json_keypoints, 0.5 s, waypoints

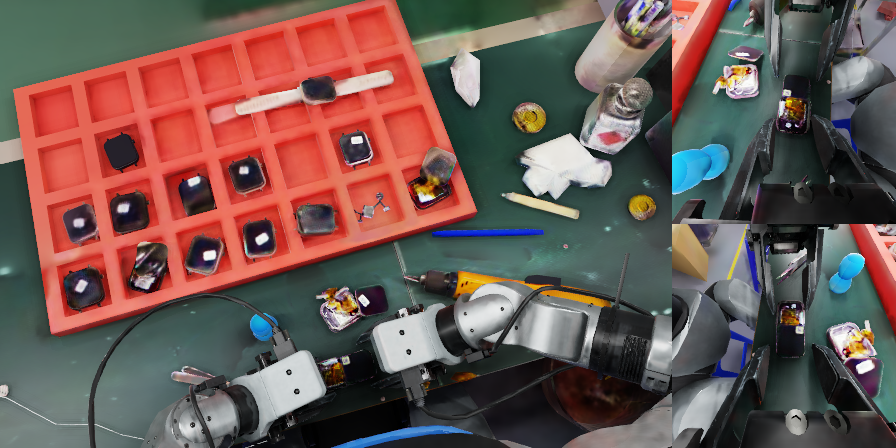R 142 -38 18, -4 76 -65, 100 5 -1, 44. L 139 25 12, 11 -73 -67, -99 -16 2, 37. Camera 102 14 716, 29 -8 -96, -26 -97 0
{"right": {"points": [146.4, -129.4, 95.3, 109.7, -39.4, 18.0, 173.3, -36.5, 17.4]}, "left": {"points": [126.3, 113.1, 92.9, 111.0, 20.8, 12.6, 167.0, 29.7, 11.7]}}

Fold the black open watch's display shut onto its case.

{"right": {"points": [146.3, -127.5, 88.8, 116.0, -37.6, 11.1, 166.1, -35.0, 10.8]}, "left": {"points": [126.2, 113.1, 92.8, 116.4, 21.6, 12.5, 161.5, 28.7, 11.8]}}
